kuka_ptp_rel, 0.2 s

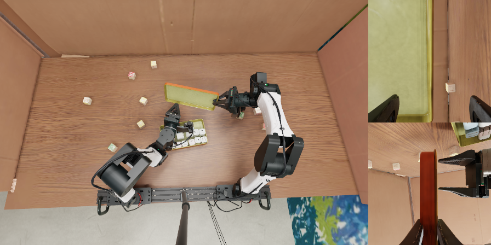R joints -7 109 86 -65 -63 103, 382 -150 192, 17 87 -46, -96 25 12, 14. L joints -41 107 29 69 -26 88, 379 26 125, 96 -25 -13, -13 5 -99, 59. Camera 65 1 932, 29 -1 -96, -4 -100 0

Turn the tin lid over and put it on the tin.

R: GRIP(0.0)
L: PTP_REL {A1 3.48, A2 -0.82, A3 -0.55, A4 -0.27, A5 0.07, A6 0.07}
L: GRIP(60.2)
